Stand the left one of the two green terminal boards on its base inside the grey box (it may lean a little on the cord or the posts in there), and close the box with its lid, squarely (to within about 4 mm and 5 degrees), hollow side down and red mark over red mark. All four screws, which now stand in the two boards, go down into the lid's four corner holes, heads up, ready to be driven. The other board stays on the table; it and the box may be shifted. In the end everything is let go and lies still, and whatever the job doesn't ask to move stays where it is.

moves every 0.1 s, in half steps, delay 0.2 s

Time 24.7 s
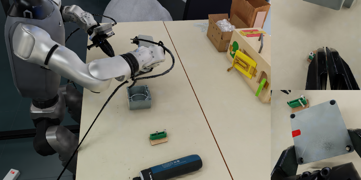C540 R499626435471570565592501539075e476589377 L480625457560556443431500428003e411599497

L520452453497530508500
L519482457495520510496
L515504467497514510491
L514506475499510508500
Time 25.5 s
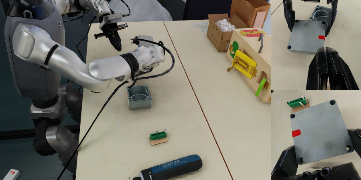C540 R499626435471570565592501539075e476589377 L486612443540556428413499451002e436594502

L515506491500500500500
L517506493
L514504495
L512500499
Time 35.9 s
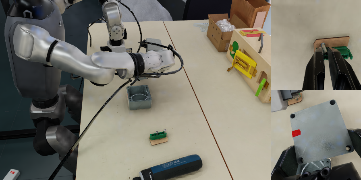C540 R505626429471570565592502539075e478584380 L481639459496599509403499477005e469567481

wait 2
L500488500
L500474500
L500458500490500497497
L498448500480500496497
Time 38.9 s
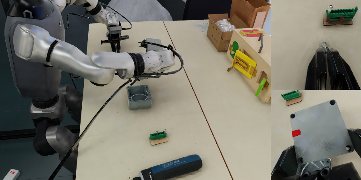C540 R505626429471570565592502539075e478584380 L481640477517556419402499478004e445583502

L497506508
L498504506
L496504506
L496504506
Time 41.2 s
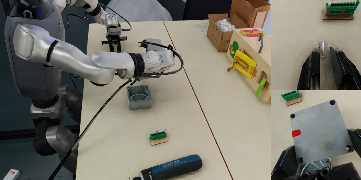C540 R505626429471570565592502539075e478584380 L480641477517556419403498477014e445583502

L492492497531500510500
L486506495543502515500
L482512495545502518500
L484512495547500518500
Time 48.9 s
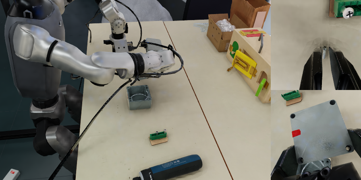C540 R505626429471570565592502539075e478584380 L481642476496600508403498477013e460568493

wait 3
L500504500
L498506500
L498506500
L498504500
L498504500500500500495
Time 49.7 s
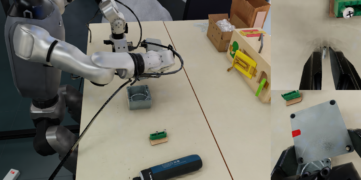C540 R505626429471570565592502539075e478584380 L481642476496600509403498477011e460568493

L498504500500500502495
L498504500
L496504500
L496504500
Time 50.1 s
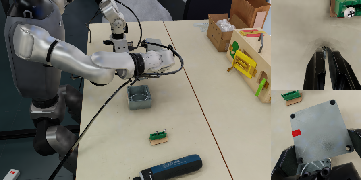C540 R505626429471570565592502539075e478584380 L481642476496600509403498477006e460568493

L496504500
L496502500500500500506
L496502500
hold
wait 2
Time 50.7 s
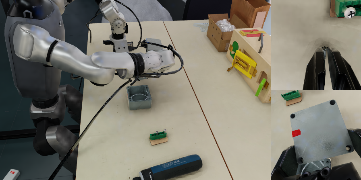C540 R505626429471570565592502539075e478584380 L481642476496600509403499477006e460568493

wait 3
L500488502
L500474502
L500452494488496497500
L501436490479492492500
L504426480467490489500
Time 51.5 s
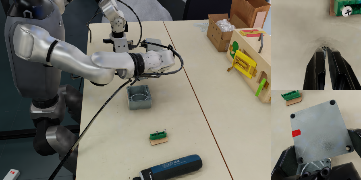C540 R505626429471570565592502539075e478584380 L481639476497600508403499477006e458567494

L504420472461494489500
L504442476471498492500
L506440476471496490500
L506432474467494489500
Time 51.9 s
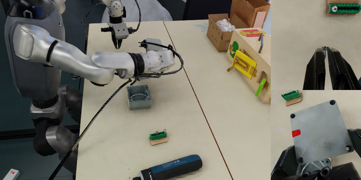C540 R505626429471570565592502539075e478584380 L481627475502600491405499469006e448561499

L508430473459490485500
L508442469459492483500
L510458469459490481500
Re502488500 L510468469460490479500
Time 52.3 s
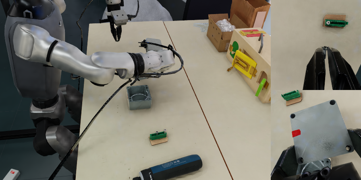C540 R505626429471570565592502539075e478584380 L482617471510595471407499464006e440560502

Re502488500 L510480469460490479500
L509486467460490479500
L507490466457490481500
L507490466457490481500
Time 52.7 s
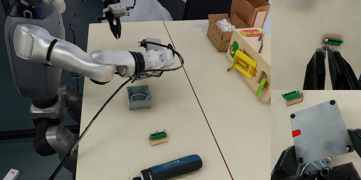C540 R505625430471571565592501540075e479583380 L483612467523584451410500457006e432561503

L509490467460490479500
L509490467460490477500
L509492467460488475500
L507490466460488473500
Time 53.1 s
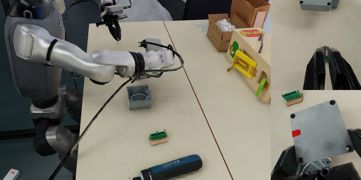C540 R505626430471570565592502539075e479583380 L484612462536567435413499451006e427563503

L507490466460488473500
L507490466462490473500
L506492468462488473500
L506492472462486473500
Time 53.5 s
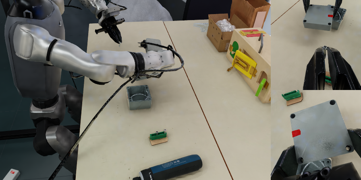C540 R505626429471570565592502539075e479583380 L486611456550544426417499444006e428564504

R491500507 L507494466472490478500
R485500513 L507496462483494485500
R479500516 L507498464491496491500e522528500
R479502516 L502502472494498496500e512524501
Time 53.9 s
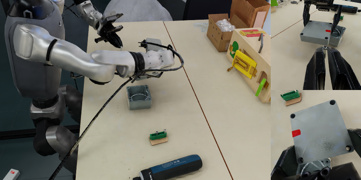C540 R505626430472571565592501538075e479583379 L487612450560523423421499439006e437569504

R481502515e500488496 L504494474496500494500
R483502513e500490496 L506490474497502492500
R483502511 L502498480
R483504511 L499500482
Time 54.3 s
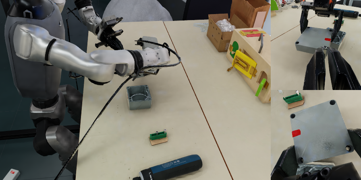C540 R502625432472571565592501539075e478582378 L488613445562519423422499437006e440572504

R485502511 L499502484
R485502511 L498502480
R489502507 L497502484
R494500506 L497500490
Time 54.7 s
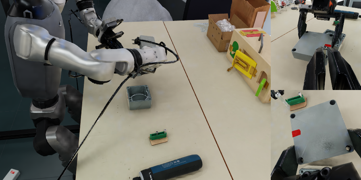C540 R500626434472571565592501539075e478581377 L489613442562518424422499437006e443574503

R496500504 L496498496
R496500502 L496496496
R496500502 L496498496
L496498498
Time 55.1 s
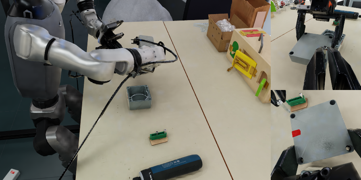C540 R499626434472571565592501539075e478581377 L489614441562518423422499437006e444575503

hold
hold
hold
hold
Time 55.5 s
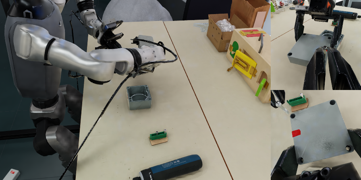C540 R499626434471571565592501539075e478581377 L488614441561517423422499438006e444575503

L502506500
L502512500
L502512500
L502512500
L502512500
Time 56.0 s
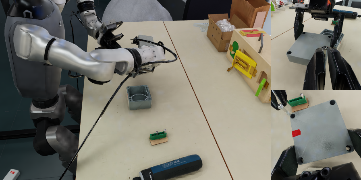C540 R499626435471570565592501539075e478581377 L488615441561518423422499438006e444576503

L502510500
hold
hold
hold
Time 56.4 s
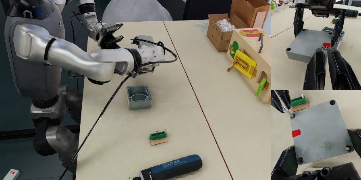C540 R499626434471570565592502539075e478581377 L489617441561518423422499437006e445577503

hold
hold
hold
L500504500
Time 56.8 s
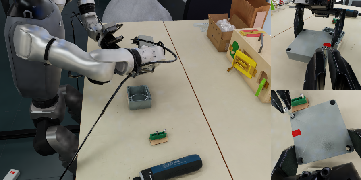C540 R499626434471570565592502539075e478581377 L489617441561517423422499438006e445577502

L500506500
L500508500
L500508500
L500510498
L500510498
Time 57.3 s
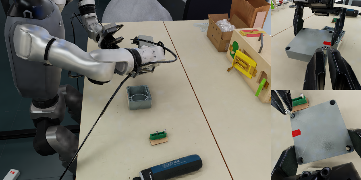C540 R499626434471570565592502539075e478581377 L489618441561517423422499438006e445578502

L500506500
L500504502
L500504502
L500504502
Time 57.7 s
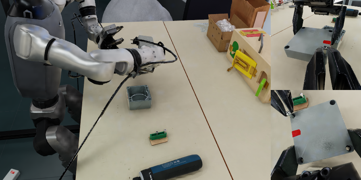C540 R499626434471571565592502539075e478581377 L489619440561517423422499438006e446579502

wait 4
L500498500
L500492502
L500490502
L500490502
L500494500
L500500500
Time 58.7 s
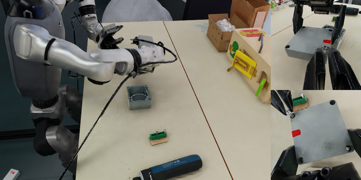C540 R499626434471570565592501539075e478581377 L488618441561518423422500438006e446578502

L502502498
L500504498
L500504498
hold
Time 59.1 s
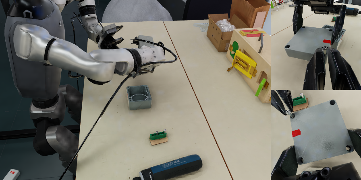C540 R499626434471570565592501539075e478581377 L488619441561518423422500438006e446579502

hold
L500496498
L500496498
L500496500
hold
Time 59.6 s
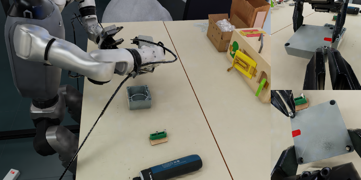C540 R499626434471570565592502539075e478581377 L489620441561518423422500437006e446579502

hold
hold
hold
L500500500500500500514
L500500500500500500507
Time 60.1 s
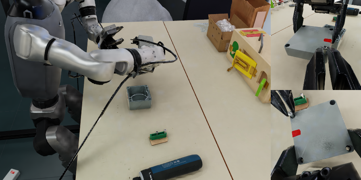C540 R499626434471570565592502539075e478581377 L489619441562517423422499437006e446579502

hold
hold
hold
hold
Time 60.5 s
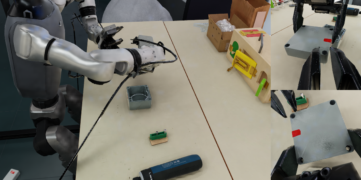C540 R499626434471570565592502539075e478581377 L489619441562517423422499437013e446579502

hold
L500482504502500500540
L497466508502500500540
L487472533511494511540
L476492556518488523523
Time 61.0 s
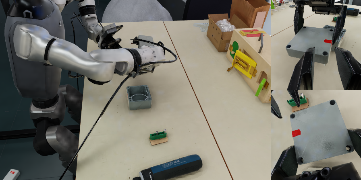C540 R499626434471570565592502539075e478581377 L489617441562517423422501438037e444577502

L481504543514492521511
L477520538514494523500
L476530544518492523500
L480524545517490519500
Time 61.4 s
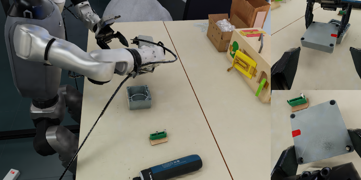C540 R499626434471570565592502539075e478581377 L486615450563530429425500434069e435568504

L484530531513492517500
L486532527513494515500
L488534529513492515500
L490532529513492515500
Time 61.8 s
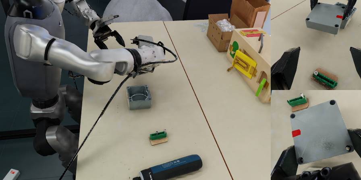C540 R499626434471570565592502539075e478581377 L483619457563543435429500430070e429565504

L492524521509494511500
L492520519507494509500
L495518516505496508500
L493520517505496508500
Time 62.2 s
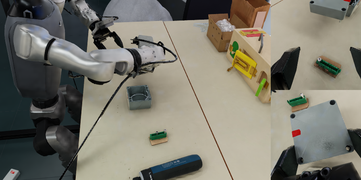C540 R499626434471570565592502539075e478581377 L481623461562551440431500428070e428565504

L493520517505494508500
L493518515505494508500
L495516514506496506500
L497512510504496504500
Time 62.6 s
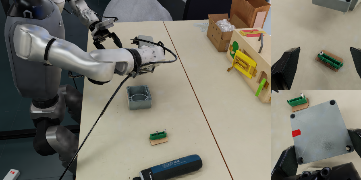C540 R499626434471570565592502539075e478581377 L480625463561554443432500427070e427565504

L497508508
L498506504
L498504504
L498504504
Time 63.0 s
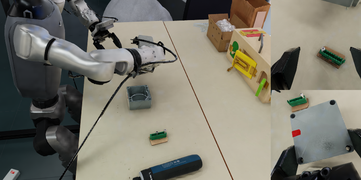C540 R499626434471570565592502539075e478581377 L480627464561556445433500426070e427565504

L498504504
L498504504
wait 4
L504512496500500500460
L509522491500500502460
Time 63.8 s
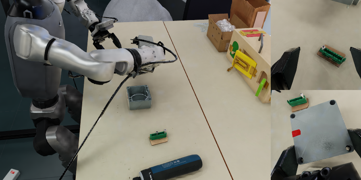C540 R499626434471570565592502539075e478581377 L480627464561557445433500425070e428565504

L513526487500500500462
L513522491500498498481
L513518493500498498492
L511514493
